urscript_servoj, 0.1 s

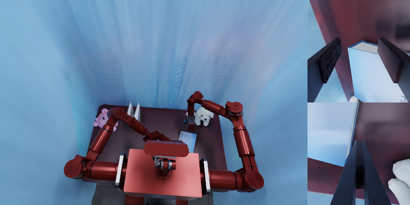R joints 0 92 -21 -51 104 88 -37, 406 -224 66, -16 -19 -97, 99 -5 -16, 0. L joints -9 110 40 -93 -45 5 38, 217 -173 66, -12 -69 -71, 24 67 -70, 47. Camera -140 38 1222, 55 3 -83, 7 -100 1
servoj([-0.0042, 1.6013, -0.3661, -0.8882, 1.8118, 1.5368, -0.6536]) # right
rq_move(255) # right
servoj([-0.1633, 1.9217, 0.6901, -1.6167, -0.7770, 0.0848, 0.6652]) # left
rq_move(129) # left

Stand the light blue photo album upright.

servoj([-0.0144, 1.6009, -0.3689, -0.8825, 1.8078, 1.5268, -0.6613]) # right
servoj([-0.1449, 1.9204, 0.6919, -1.6115, -0.7707, 0.0902, 0.6712]) # left
rq_move(249) # left
